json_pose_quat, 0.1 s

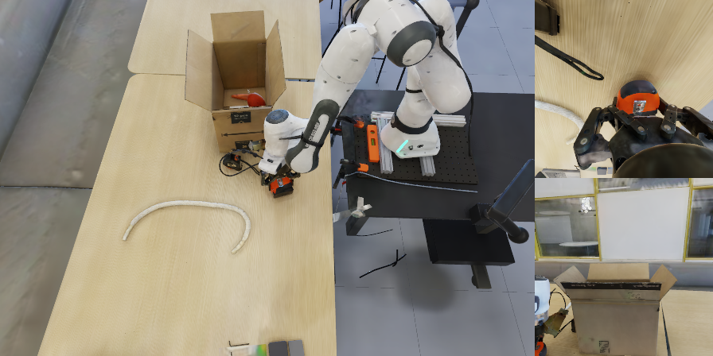R 448 220 21, -7 19 -98, -95 -32 0, 80. Camera 459 793 1175, 3 -46 -88, -100 -7 0
{"arm": {"position": [0.448, 0.220, 0.021], "rotation": [0.058, -0.807, 0.581, 0.083], "gripper": 0.080}}

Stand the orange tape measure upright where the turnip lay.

{"arm": {"position": [0.436, 0.203, 0.078], "rotation": [0.002, -0.802, 0.596, 0.037], "gripper": 0.040}}
